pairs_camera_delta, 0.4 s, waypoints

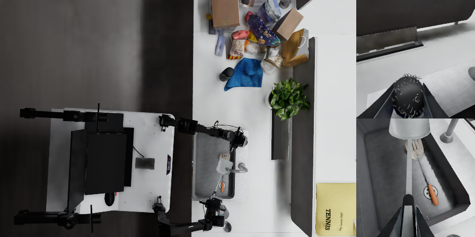R 232 499 1850, 23 -67 71, 94 35 3, 20. L 435 158 1886, 86 33 40, -36 93 1, 39. Camera 2000, 1 1 -100

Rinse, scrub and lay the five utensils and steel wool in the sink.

R: position x=-2 y=-8 z=+1 rotation rx=+0.0 ry=+0.0 rz=-1.1 grip=-20 | L: position x=-8 y=+0 z=-19 rotation rx=+2.1 ry=-5.8 rz=+0.6 grip=-39
